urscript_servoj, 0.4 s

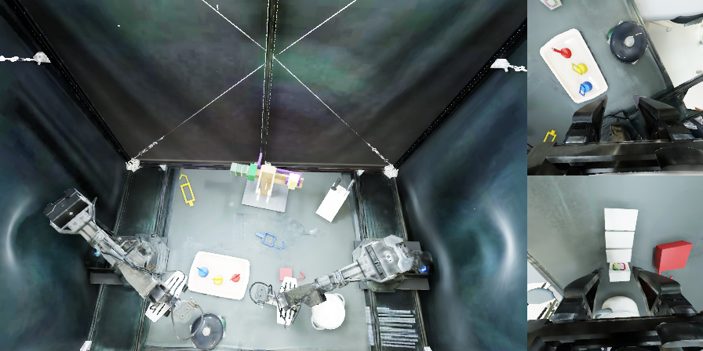R joints 20 18 16 0 55 34, -147 -97 27, -1 1 -100, 98 -21 -1, 54. L joints -39 -26 42 2 62 -8, -148 274 146, -11 -18 -98, -85 53 0, 50. Camera -205 21 1227, 44 -2 -90, 1 -100 3
servoj([0.3575, 0.3165, 0.2713, 0.0002, 0.9545, 0.5889]) # right
rq_move(33) # right
servoj([-0.6836, -0.4580, 0.7288, 0.0344, 1.0873, -0.1470]) # left
rq_move(52) # left

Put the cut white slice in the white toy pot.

servoj([0.3580, 0.3170, 0.2812, -0.0016, 0.9523, 0.5858]) # right
rq_move(32) # right
rq_move(51) # left
